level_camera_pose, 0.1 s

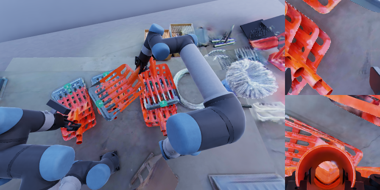R -30 617 385, -37 88 -30, 61 -2 -80, 26. L -385 541 16, -1 100 2, 89 2 -46, 85. Camera 897, 0 95 30, 100 0 0
R493654346463588470561498420026 L404635254499600502589502454085

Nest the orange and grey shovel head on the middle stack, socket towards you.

R488654343458587476549500413000
